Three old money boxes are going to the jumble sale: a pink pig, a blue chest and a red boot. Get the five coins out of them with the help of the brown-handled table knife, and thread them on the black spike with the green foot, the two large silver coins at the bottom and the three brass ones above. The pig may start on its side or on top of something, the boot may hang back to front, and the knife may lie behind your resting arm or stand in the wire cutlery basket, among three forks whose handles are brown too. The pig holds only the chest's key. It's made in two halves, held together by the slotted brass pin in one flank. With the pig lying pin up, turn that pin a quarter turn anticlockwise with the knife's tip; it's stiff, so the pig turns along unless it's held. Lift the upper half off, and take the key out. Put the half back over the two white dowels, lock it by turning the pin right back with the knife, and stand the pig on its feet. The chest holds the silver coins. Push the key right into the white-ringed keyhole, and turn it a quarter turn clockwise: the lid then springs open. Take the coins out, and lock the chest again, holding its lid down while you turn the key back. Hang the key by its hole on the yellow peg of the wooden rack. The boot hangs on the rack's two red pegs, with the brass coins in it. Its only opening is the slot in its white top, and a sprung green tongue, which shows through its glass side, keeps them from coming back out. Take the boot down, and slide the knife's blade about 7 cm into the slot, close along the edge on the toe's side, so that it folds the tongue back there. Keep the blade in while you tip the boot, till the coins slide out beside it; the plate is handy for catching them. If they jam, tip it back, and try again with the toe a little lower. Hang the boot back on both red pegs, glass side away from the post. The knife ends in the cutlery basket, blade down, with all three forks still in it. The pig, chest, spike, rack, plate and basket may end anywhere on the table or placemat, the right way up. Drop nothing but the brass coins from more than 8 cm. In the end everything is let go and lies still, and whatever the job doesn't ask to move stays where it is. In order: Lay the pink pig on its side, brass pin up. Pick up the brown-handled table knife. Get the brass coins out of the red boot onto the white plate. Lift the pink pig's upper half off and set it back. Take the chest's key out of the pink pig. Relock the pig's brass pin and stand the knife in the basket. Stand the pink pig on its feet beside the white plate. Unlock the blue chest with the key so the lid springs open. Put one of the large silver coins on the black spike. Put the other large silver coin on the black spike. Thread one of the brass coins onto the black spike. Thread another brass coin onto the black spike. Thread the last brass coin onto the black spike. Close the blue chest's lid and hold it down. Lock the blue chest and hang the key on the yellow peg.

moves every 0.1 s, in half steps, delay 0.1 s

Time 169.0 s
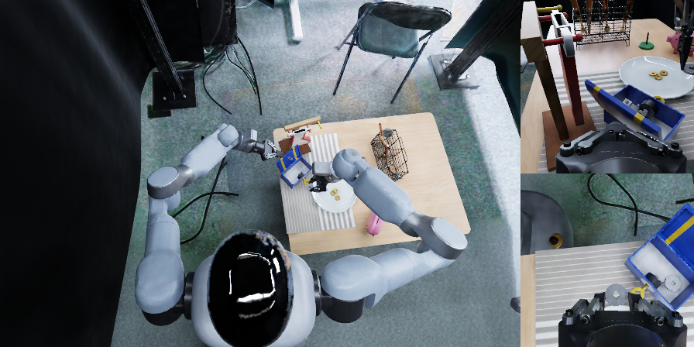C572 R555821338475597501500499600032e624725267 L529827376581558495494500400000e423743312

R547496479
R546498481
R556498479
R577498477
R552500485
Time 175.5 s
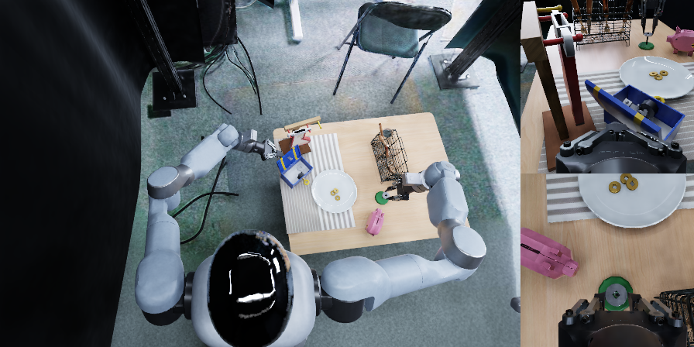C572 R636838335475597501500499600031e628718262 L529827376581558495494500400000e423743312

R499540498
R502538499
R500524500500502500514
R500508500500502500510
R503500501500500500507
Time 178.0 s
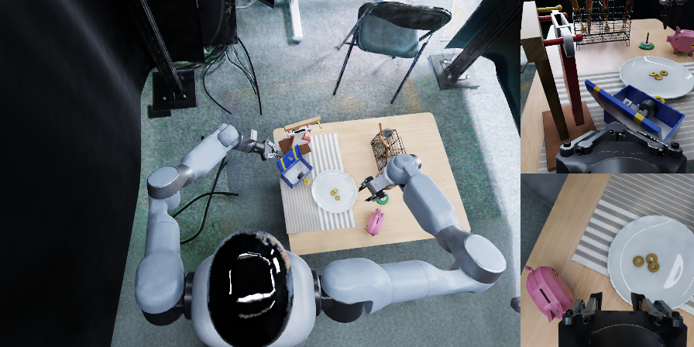C572 R604820330488599495449499586040e632707255 L529827376581558495494500400000e423743312

R421496530507476495500
R447498517505484496500
R445498518506482498500
R442498521507480495500
R421498523507476497500
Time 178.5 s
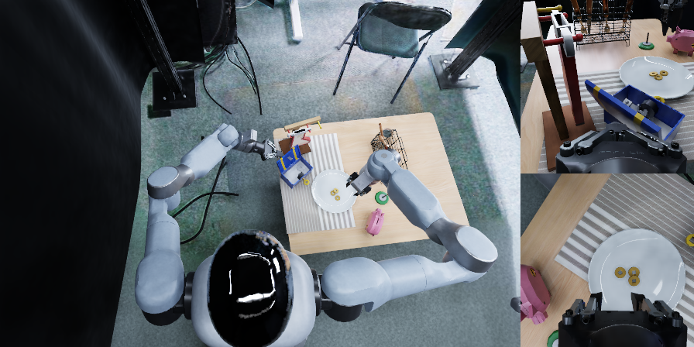C572 R588820336494600499433497574040e630711262 L529827376581558495494500400000e423743312

R450498514504484498500
R452500515504484498500
R444502523507480495500
R422502525507474495500
R424502526509474494500e479514549
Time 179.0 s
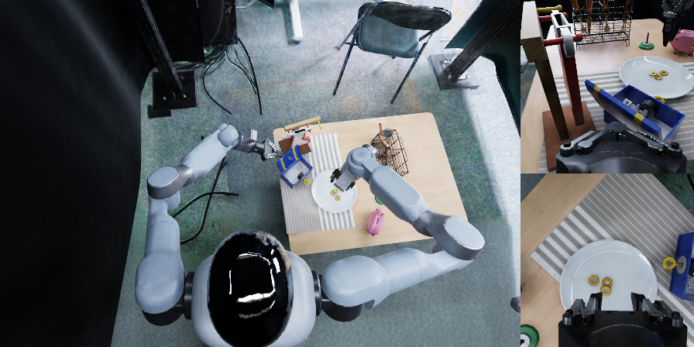C572 R576820341498600502422497563040e627715269 L529827376581558495494500400000e423743312

R428504529509476496500e477510550
R430504529509476496500
R431506532509476496500
R432510534509474494500
R440510533509476494500
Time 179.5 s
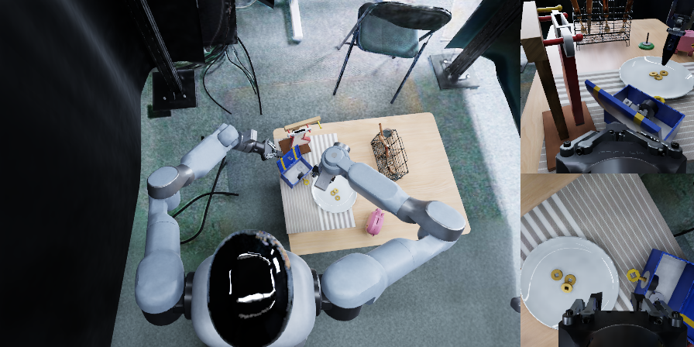C572 R558822349501599510410496543040e620720281 L529827376581558495494500400000e423743312

R450512537509476494500
R462514539509476494500e473504539
R467514535507480497500e477500535
R481508523506488498500
R489506522506490498500
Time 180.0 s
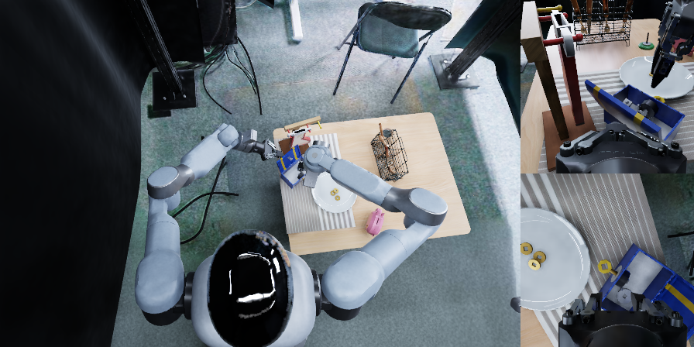C572 R547825357502598518403498524040e614723291 L529827376581558495494500400000e423743312

R492508523506488498500
R491508521504488498500
R493506516501492497500
R495504515503494497500
R495504515504492498500
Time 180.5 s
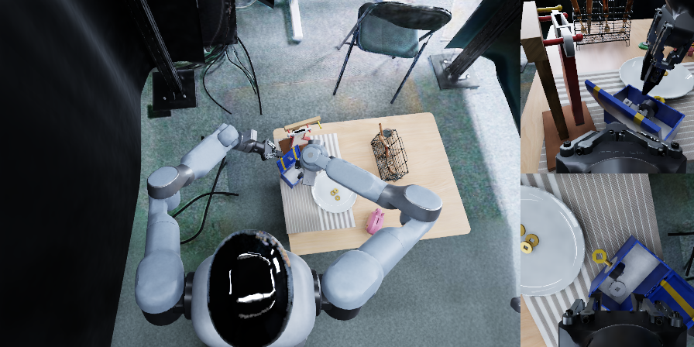C572 R545826362503598522401499515040e611724293 L529827376581558495494500400000e423743312

R494506513502492499500
R495506515502494499500
R496504510
hold
hold
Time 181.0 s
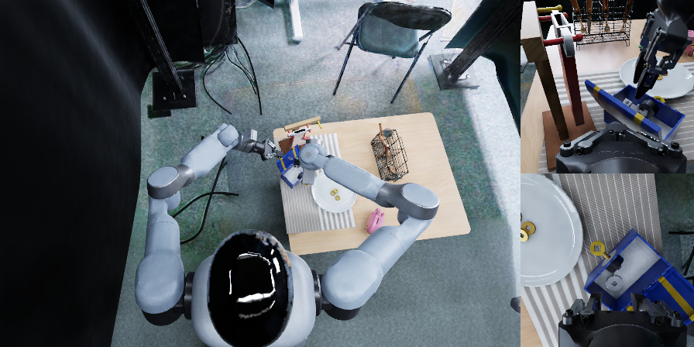C572 R545828365502597524401500510040e610725295 L529827376581558495494500400000e423743312

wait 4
R502524504
R505548507499500498500
R506540500
R506534504
R502534510
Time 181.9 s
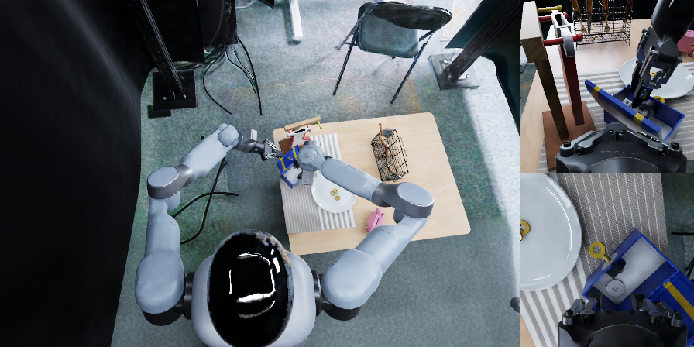C572 R545834366503597523400500510040e608727296 L529827376581558495494500400000e423743312

R504538505
R505530502
R504524505e491500510
R503522503e491500510
R502516506
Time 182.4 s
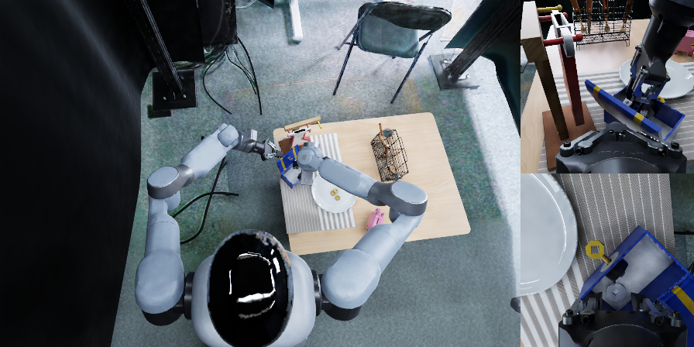C572 R545842367503597523400500510040e605729297 L529827376581558495494500400000e423743312

R502514506
R501514502
R502516499
R501514502
R503510501500500500477
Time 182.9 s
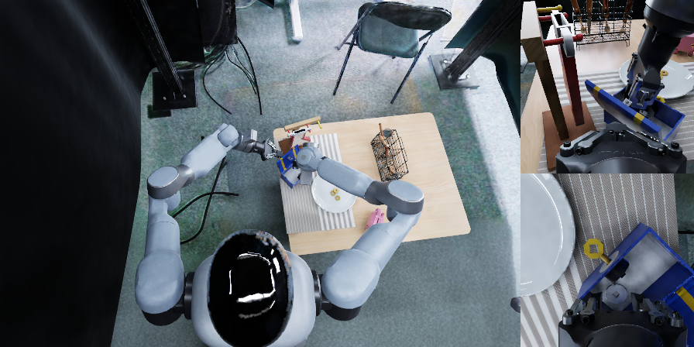C572 R545845369503597523401500510040e604730298 L529827376581558495494500400000e423743312

R502504499500500500477
R501504497498500501484
R500504496498500501487
R500504496498502501487
R500504496500502500487
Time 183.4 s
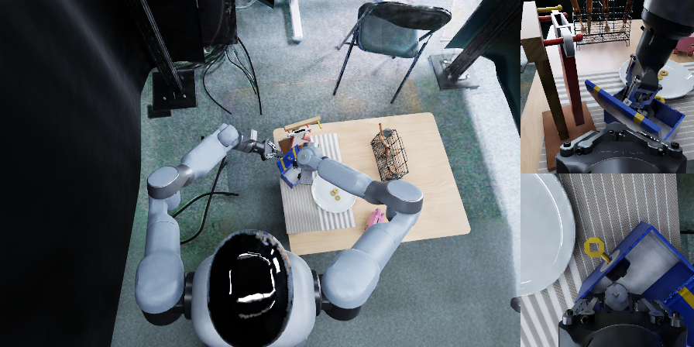C572 R545845369503597523400500510032e604730298 L529827376581558495494500400000e423743312

R500504496
R500504496
R500504496
R500504496
R500504496
R500504496
R500504496
R500504496
R500470496
R500438496
R506416500500504500490
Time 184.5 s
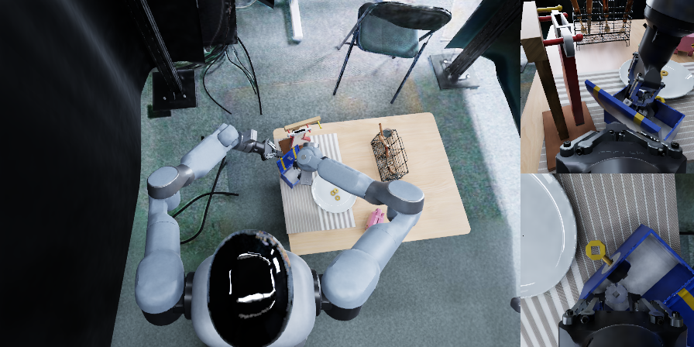C572 R546842368503597523401501511031e605729298 L529827376581558495494500400000e423743312

R513416499501508502490
R536446488501510502490
R556472479501512502490e539466469
R570488471500514500490e541468462
R545490484500510500490
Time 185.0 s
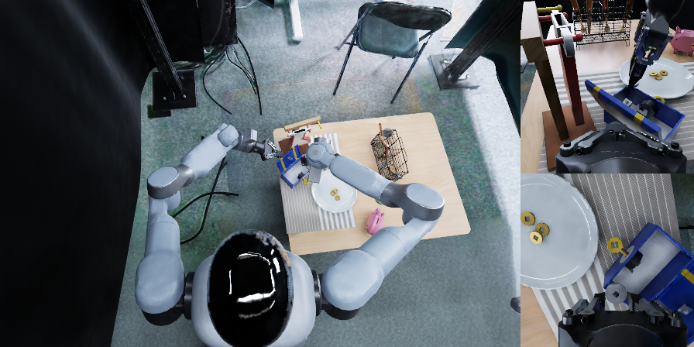C572 R555829365505597522402500519031e613721293 L529827376581558495494500400000e423743312

R541494483500508500490
R553494476500508500490
R573496473500510500490
R546498481
R544498480500506500490
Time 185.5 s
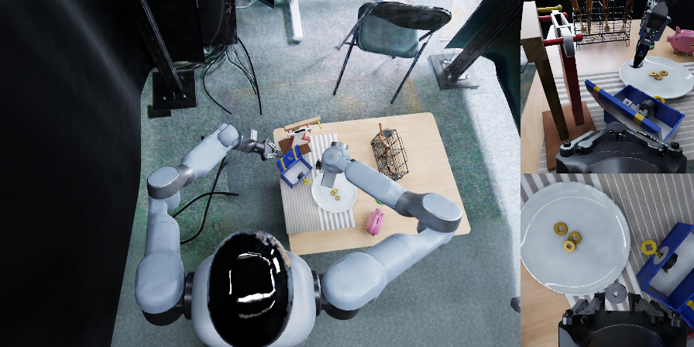C572 R570828360507597522404501527031e620716283 L529827376581558495494500400000e423743312

R553498476500506500490
R575500472500510500490
R546500479
R546500479500506500490
R553498476500506500490
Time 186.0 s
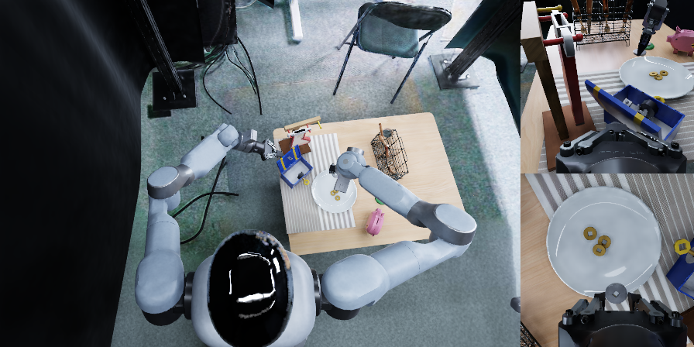C572 R581828356507597522405500532031e625713275 L529827376581558495494500400000e423743312

R576500469499508498490
R546500479
R546500479500506500490
R556498477501508502490
R577500471499510498490e515472464
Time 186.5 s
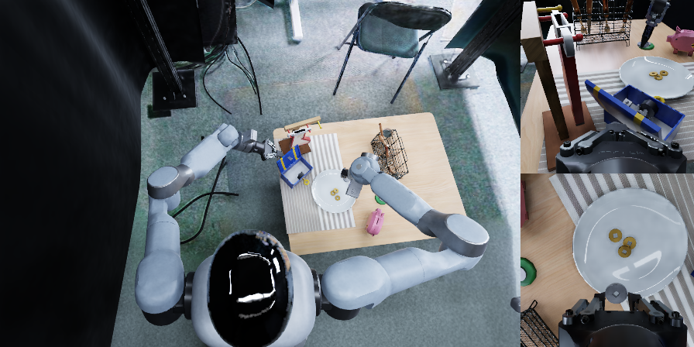C572 R596827350508597522407500538031e629708267 L529827376581558495494500400000e423743312

R548500480499506498490e507480480
R548496485500506500490
R559496480501508502490
R579498472501512497490
R551500482499508498490
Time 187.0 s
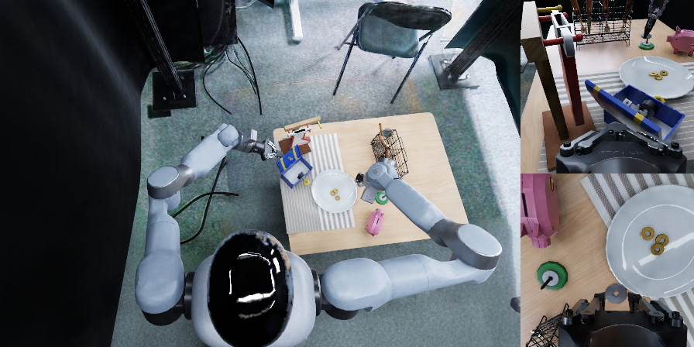C572 R609827345510597521410500543031e631704260 L529827376581558495494500400000e423743312

R547500483500506500490
R558500479501508502490
R580500470499512498490
R552500479499508498490
R545500484502508499490
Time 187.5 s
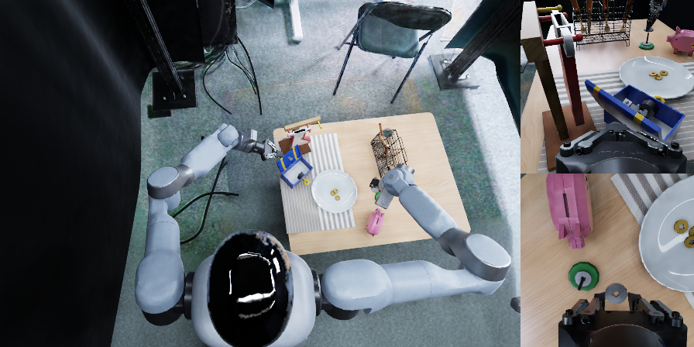C572 R623828340511597520413500549031e632701254 L529827376581558495494500400000e423743312

R544500482502510499490
R556500477499512498490
R539500484500510500490
R532500487500508500490
R526500489
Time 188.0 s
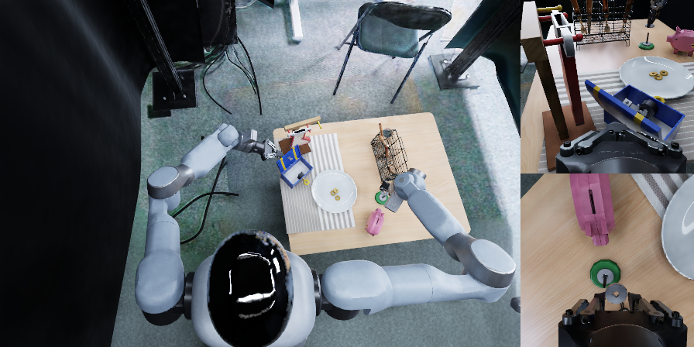C572 R632828336513597520416500555031e633699250 L529827376581558495494500400000e423743312

R517504495
R511510495500504500490
R507514495
R504516498
R506514498500504500490
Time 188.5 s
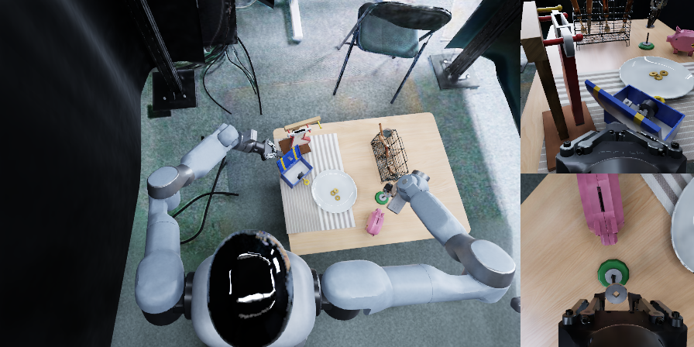C572 R635830335513597520418500557031e633699250 L529827376581558495494500400000e423743312

R506512498
R504506498
hold
hold
hold
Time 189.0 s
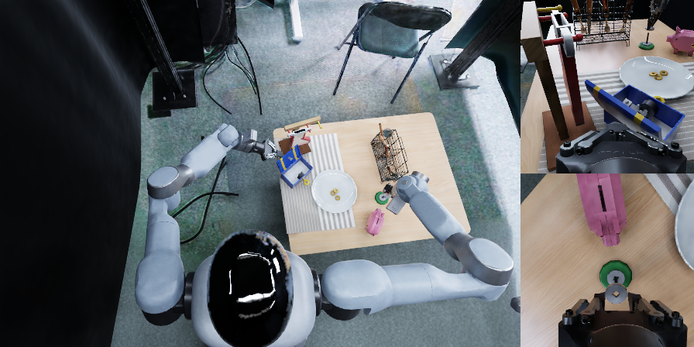C572 R636832334514597519419500558031e633700251 L529827376581558495494500400000e423743312

hold
R502502504
R502506506
R500508504
R501508502
R500510500
R502510499
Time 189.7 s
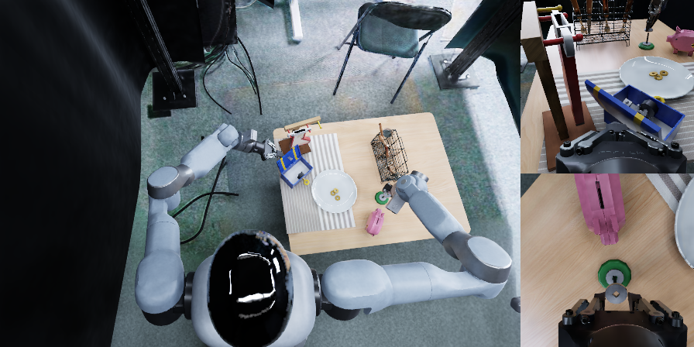C572 R636833335514597519419500558031e633701252 L529827376581558495494500400000e423743312

R501510497
R502508499
R502508499
R500508500
R502510499
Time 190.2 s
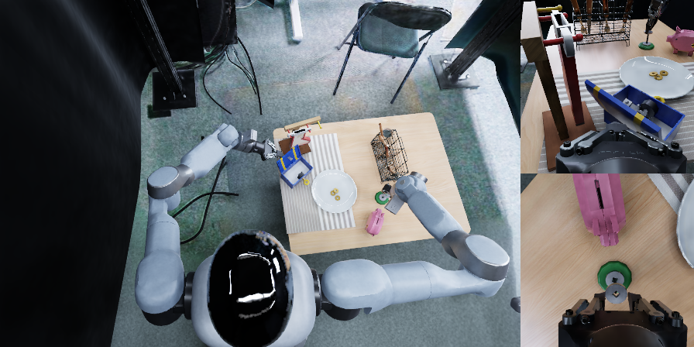C572 R636835335513597519419500559031e632702254 L529827376581558495494500400000e423743312

R500512500
R502514499
R502516499
R502522499
R502528499
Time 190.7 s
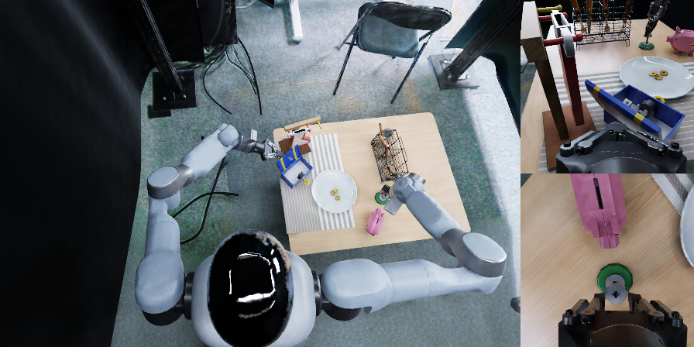C572 R636839335513597519419499559031e632703256 L529827376581558495494500400000e423743312

R502532499
R502532499
R504520498499500498514
R504506498500500500510
R502500499500500500507
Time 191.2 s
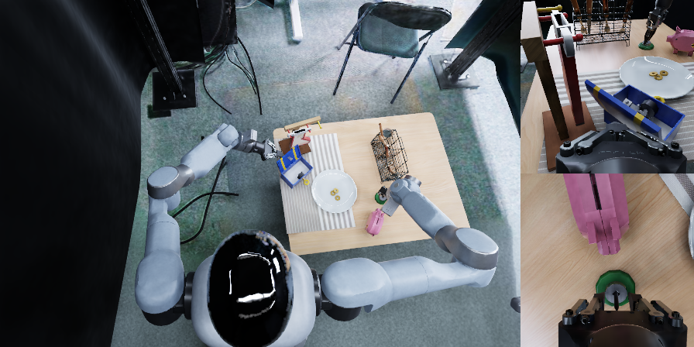C572 R636845335513597519419500558036e631706258 L529827376581558495494500400000e423743312

hold
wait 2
R502454499
R502410499
R485398510503488501500
R461416509501474502500
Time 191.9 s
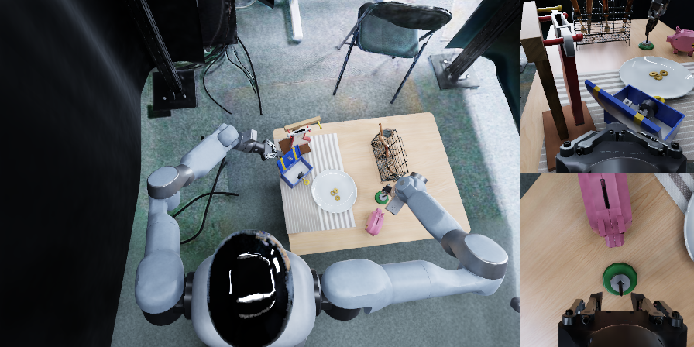C572 R637834334514597519418501557040e632702253 L529827376581558495494500400000e423743312

R439448503498470501500
R428468503498474501500
R422482499499474503500
R426486500501476502494
R425492496498476501494
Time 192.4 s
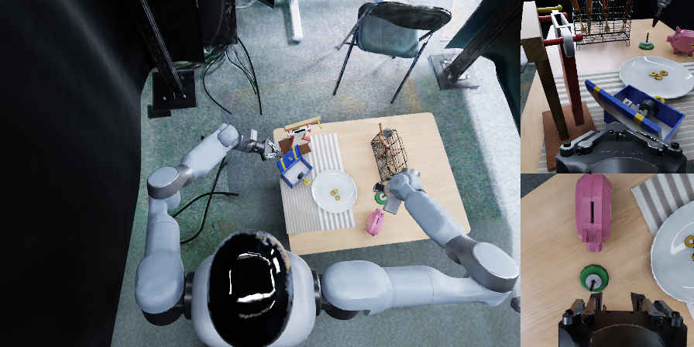C572 R622824335509598520407501537040e633698248 L529827376581558495494500400000e423743312

R419494496498476501500
R447496502501486502500
R448498499501484502500
R438500497500480500500
R415502493499476503500
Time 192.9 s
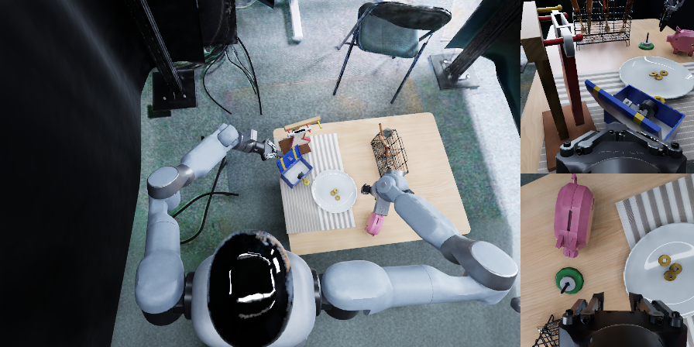C572 R606823334506598521402501520035e633699250 L529827376581558495494500400000e423743312

R419514492499474503500
R425522491498474501500
R431524489498478501500
R452516494499486503500
R472524494499490503500e496500523
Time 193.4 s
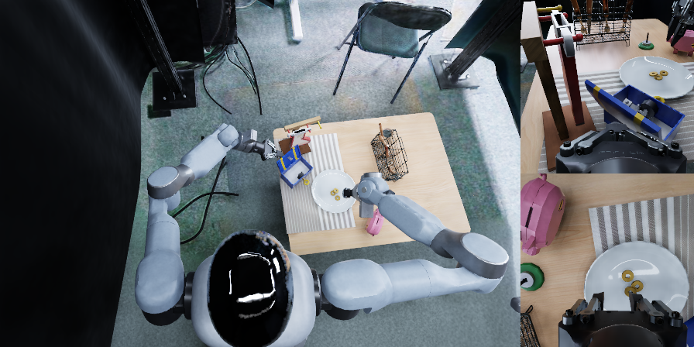C572 R591827332501598520400501502035e632702256 L529827376581558495494500400000e423743312

R484530498500490500500e495500526
R489528500502490499500
R492522501502492499500
R493522499500494500500
R493518499498494501500
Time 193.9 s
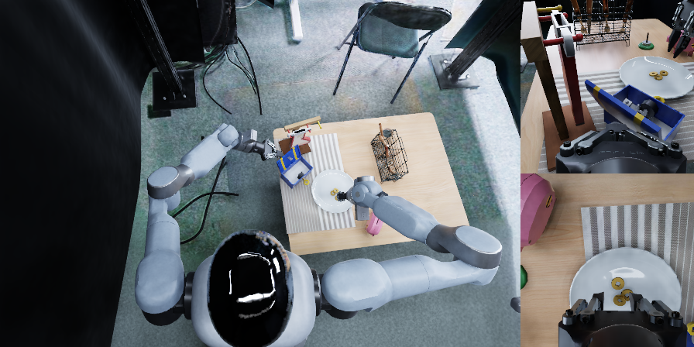C572 R587833332499598521400500493035e631703260 L529827376581558495494500400000e423743312

R496514500
R496514500500496500500
R495516498500494500500
R495514498
R498508501
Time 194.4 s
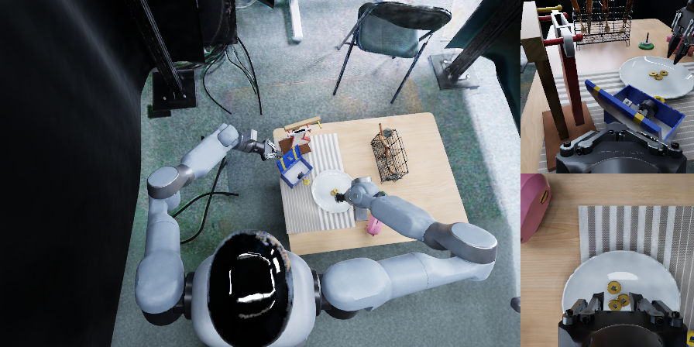C572 R585837331498598520401500489035e630705263 L529827376581558495494500400000e423743312

hold
hold
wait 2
R502516504
R504530505
R508532503
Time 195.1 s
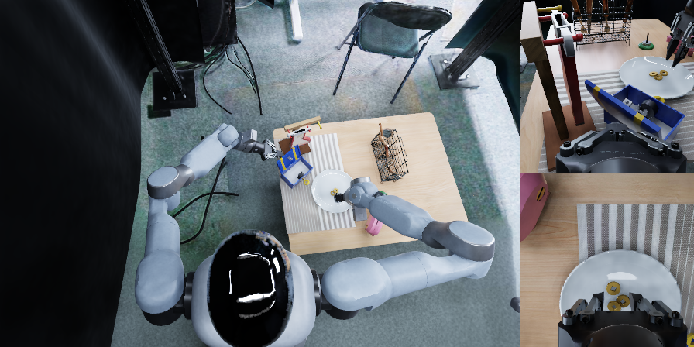C572 R585839332497598520401500489035e630706264 L529827376581558495494500400000e423743312

R507520501
R503516503
R500516504
R502516504
R502516504
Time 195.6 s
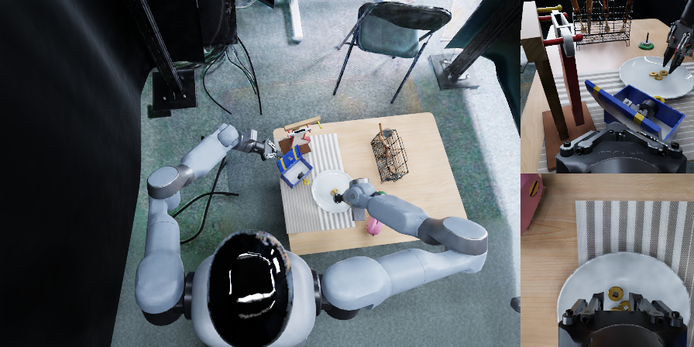C572 R586845333498598520401500489035e629708267 L529827376581558495494500400000e423743312

R501514502
R501512502
R501510502
R501506502500500500475
R501506497500500500475
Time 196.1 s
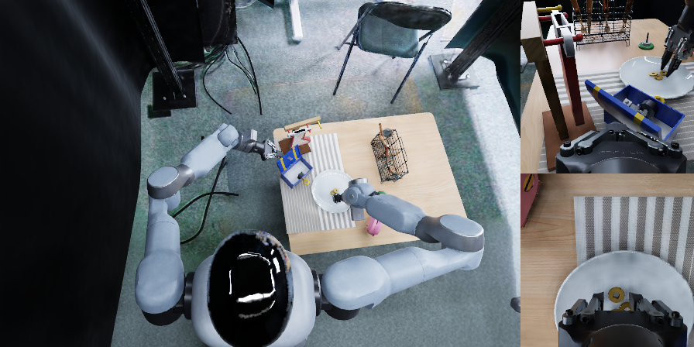C572 R586847334498598520401500489032e628709269 L529827376581558495494500400000e423743312

R500502496500500500482
R500502496500500500487
R501502493500500500487e499494507
R501502493498500501487e499494507
R501502493
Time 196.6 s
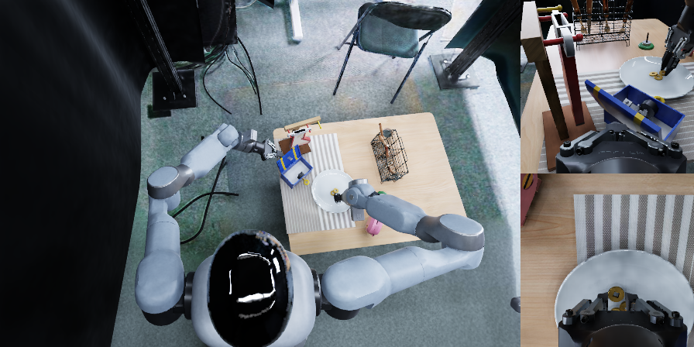C572 R586847334497598521401500489023e628709269 L529827376581558495494500400000e423743312

R500502496
R500502496
R500502496
R500502496
R500502496
R500502496
R500502496
R513472495
R526444496
R548446506
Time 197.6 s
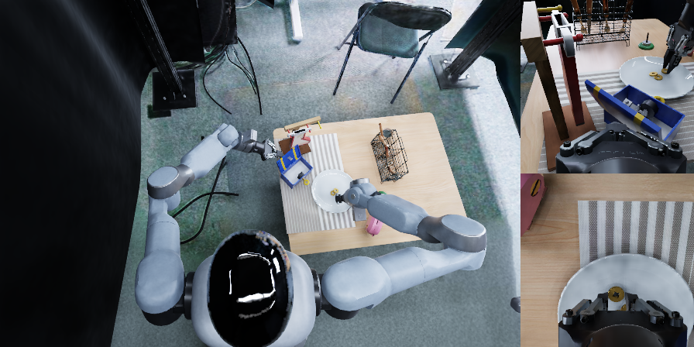C572 R588844332498598519401500489023e629707268 L529827376581558495494500400000e423743312

R558464511
R575476504
R554484506
R552484505
R558478505
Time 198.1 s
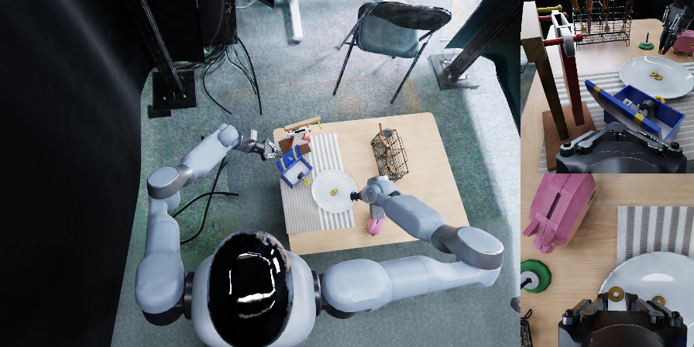C572 R601837333497598520401499488023e632702258 L529827376581558495494500400000e423743312

R583474507
R553482509
R552484507
R560480504
R582476506
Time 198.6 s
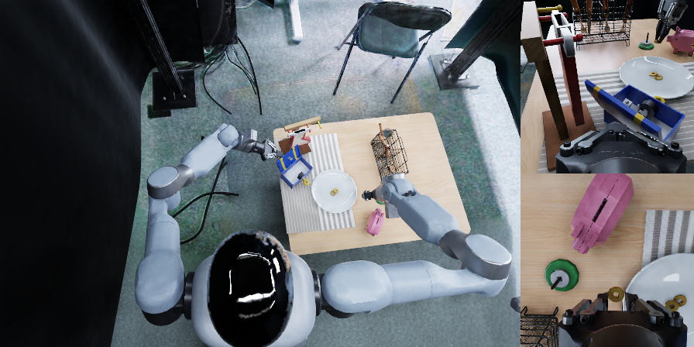C572 R614833333496598519401499488023e632699253 L529827376581558495494500400000e423743312

R554482506
R548484506
R547484505
R556482505
R545484504
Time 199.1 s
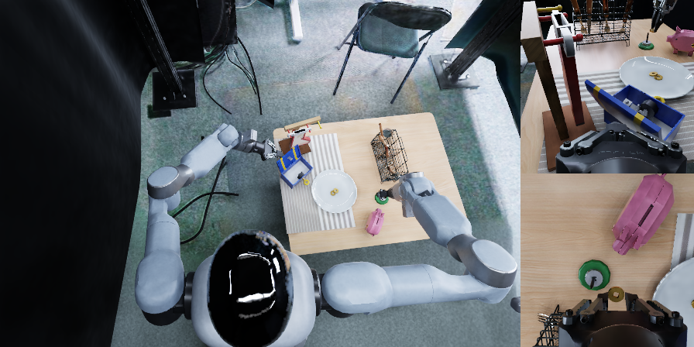C572 R627830334497598520401499488023e633698250 L529827376581558495494500400000e423743312

R534486504
R529490503
R520500503
R514506503
R510512503
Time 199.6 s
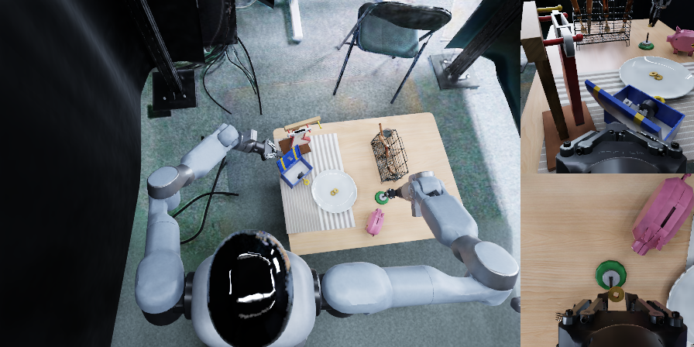C572 R634828334497598520401499489023e633698249 L529827376581558495494500400000e423743312

R507512501
R509512501
R507510501
R505504502
R501500502e500492506
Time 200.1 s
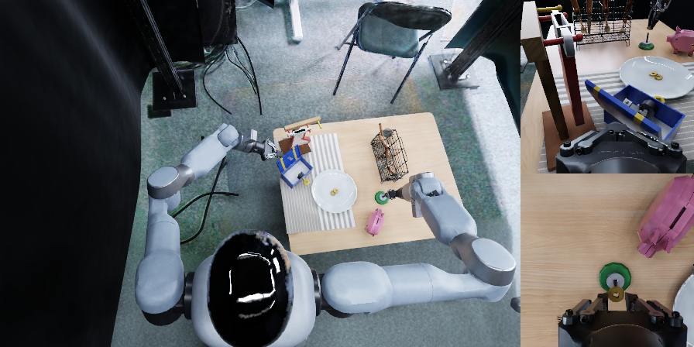C572 R636831334497598520401500489023e633698251 L529827376581558495494500400000e423743312

Re500492504
R499496507
R497496508
R498498505
R498498505
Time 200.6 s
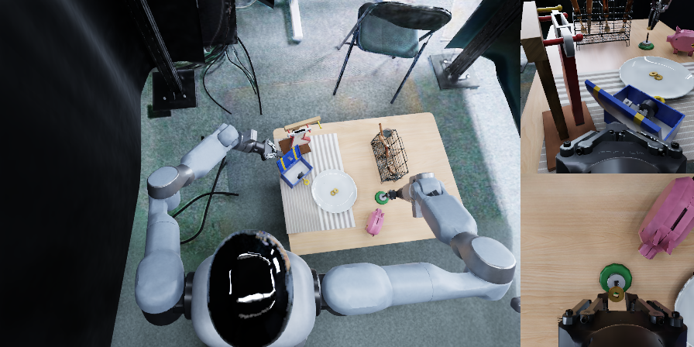C572 R636831334497598520401500489023e633698252 L529827376581558495494500400000e423743312

hold
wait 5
R499502503
R498502505
R499506503
R504510498
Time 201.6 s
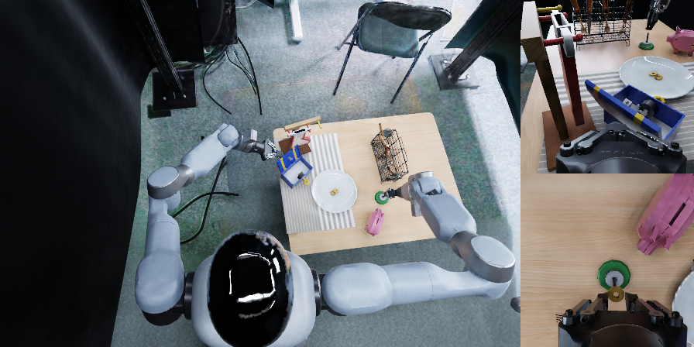C572 R635832335497598521401499489023e633698253 L529827376581558495494500400000e423743312

R505512496
R505510496
R503510497
R503510497
R503510497
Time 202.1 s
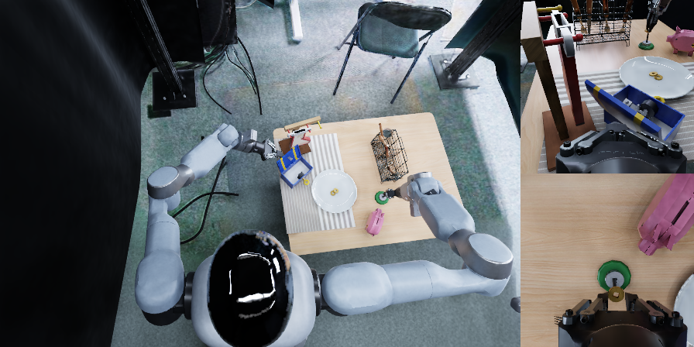C572 R635834335497598520401499489023e632698254 L529827376581558495494500400000e423743312

R505510496
R505512496
R505514496
R503516497
R501516497
